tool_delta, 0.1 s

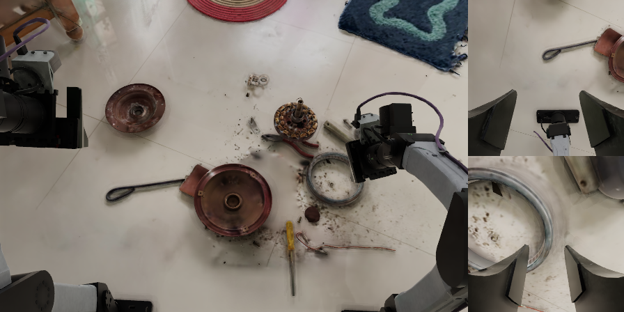R 322 819 375, -11 93 36, 97 1 25, 48. L -329 542 324, 3 86 50, 100 0 -6, 87. Camera 850, -1 88 47, 100 1 0

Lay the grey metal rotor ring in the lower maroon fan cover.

R508502517498503500499
